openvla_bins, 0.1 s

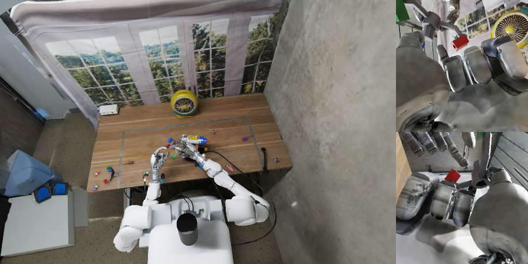R -141 89 1282, -86 -9 -50, 41 47 -78, 24, tips -36 -149 237, -35 -184 238, -11 -149 138, 8 -150 135, 27 -154 126. L -190 118 1282, 81 -56 -20, -39 -75 54, 27, tips -53 149 232, -51 183 232, -27 152 133, -6 155 129, 17 164 122. Camera 1406, -1 -55 -84

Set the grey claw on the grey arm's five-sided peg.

128 128 128 128 128 128 0 128 128 128 128 128 128 128 128 128 128 128 128 128 128 128 130 127 127 128 128 128 80 128 128 128 128 128 128 128 128 128 128 128 128 128 128 128
